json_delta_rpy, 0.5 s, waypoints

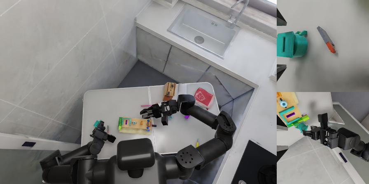R 311 -67 313, -10 92 -37, 55 36 76, 27. L 294 290 78, 45 26 -85, -78 59 -23, 69. Camera 76 -20 1373, 35 -2 -93, -8 -100 0

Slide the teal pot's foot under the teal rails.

{"right": {"position": {"x": 0.1, "y": -0.1, "z": -0.2}, "grip": 0.27}, "left": {"position": {"x": 21.6, "y": 13.2, "z": -42.3}, "rotation": {"roll": 2.2, "pitch": 2.0, "yaw": 1.0}}}
